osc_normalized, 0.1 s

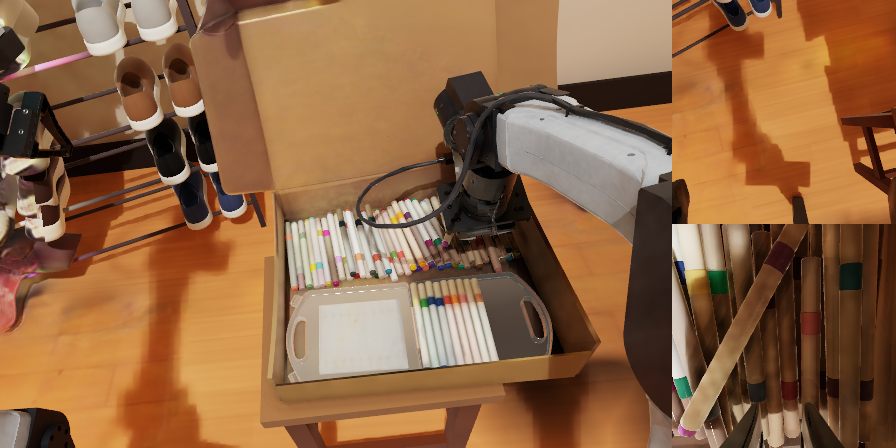R 392 -150 58, 26 -2 -97, 26 -96 9, 21. L 279 361 279, 47 3 -88, 4 -100 -1, 98. Camera -35 -98 589, 60 21 -77, 20 -97 -11

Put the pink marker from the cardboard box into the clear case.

[0.000, -0.012, -0.044, 0.000, 0.000, 0.000, 0.59, 0.000, 0.000, 0.000, 0.000, 0.000, 0.000, -1.00]
